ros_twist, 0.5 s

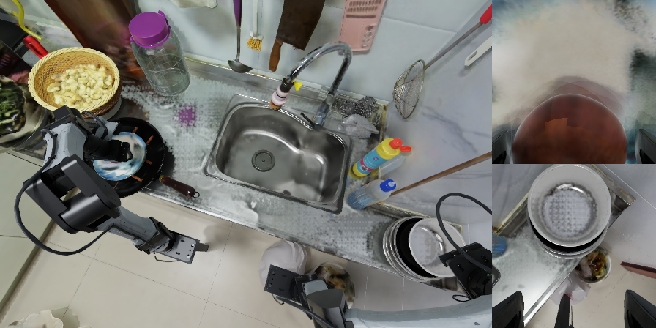R 146 -465 319, 29 -35 -89, -75 -67 2, 68. L 217 491 81, 16 4 -99, 25 -97 0, 85. Camera 48 -38 819, 35 11 -93, 30 -95 0

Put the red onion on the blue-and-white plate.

right_twist: {linear: {x: 0.000, y: 0.000, z: 0.000}, angular: {x: 0.00, y: 0.00, z: 0.00}}
right_gripper: {position: 0.069}
left_twist: {linear: {x: -0.033, y: -0.042, z: 0.192}, angular: {x: 0.38, y: -0.28, z: 0.00}}
left_gripper: {position: 0.085}
